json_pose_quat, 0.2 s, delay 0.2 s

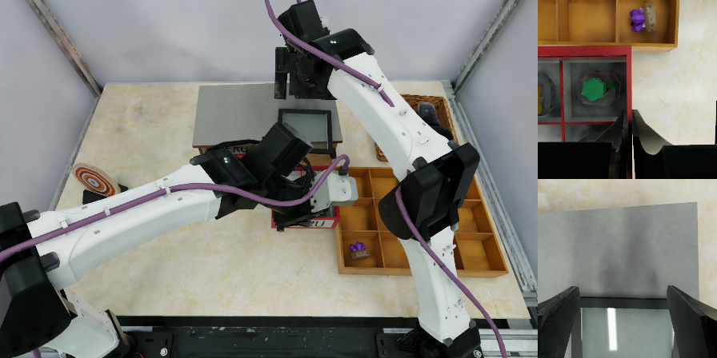R 521 -73 198, 69 -2 -72, -3 -100 0, 79. L 224 -71 149, 0 -70 -72, -100 0 1, 4. Camera -5 -5 709, 50 2 -87, 0 -100 -2
{"right": {"position": [0.521, -0.073, 0.198], "rotation": [0.006, 0.927, -0.016, 0.374], "gripper": 0.079}, "left": {"position": [0.224, -0.071, 0.149], "rotation": [0.269, 0.658, -0.652, 0.264], "gripper": 0.004}}

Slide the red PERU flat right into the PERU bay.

{"right": {"position": [0.523, -0.079, 0.201], "rotation": [0.012, 0.925, -0.029, 0.378], "gripper": 0.080}, "left": {"position": [0.240, -0.077, 0.159], "rotation": [0.278, 0.633, -0.670, 0.272], "gripper": 0.000}}
